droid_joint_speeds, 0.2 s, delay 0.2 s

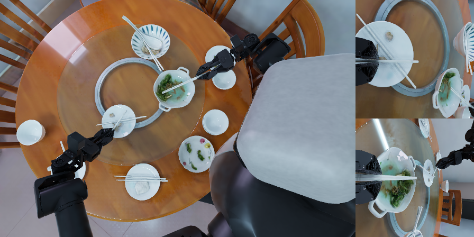R joints 17 -25 -12 -110 -5 9 74, 358 -187 120, 33 85 -42, 93 -37 0, 11. L joints -30 62 -44 -80 27 3 -60, 461 276 90, 16 -72 -68, -97 -22 0, 4. Camera 187 120 855, 13 -13 -98, -70 -71 0

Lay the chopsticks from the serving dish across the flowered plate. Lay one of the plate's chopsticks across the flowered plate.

[0.60, 0.32, -0.02, -0.32, 0.02, -0.36, -0.19, 1.00, 0.10, 0.16, -0.08, -0.42, -0.02, 0.08, -0.02, 1.00]
